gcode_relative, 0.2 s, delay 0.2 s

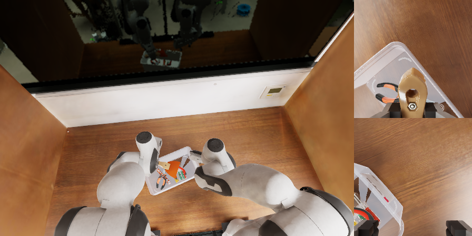R 348 -123 169, 1 1 -100, -42 -91 -1, 65. L 393 164 169, -8 -4 -100, 92 -38 -6, 20. Camera 65 49 1203, 50 -3 -87, -10 -99 -2

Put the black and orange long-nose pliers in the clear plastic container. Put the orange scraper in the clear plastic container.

T1 G91 G1 X0.0 Y0.0 Z0.0 A0.0 B0.0 C0.0 S65.3
T2 G91 G1 X-3.3 Y-15.6 Z-10.6 A0.7 B-1.2 C7.9 S0.0
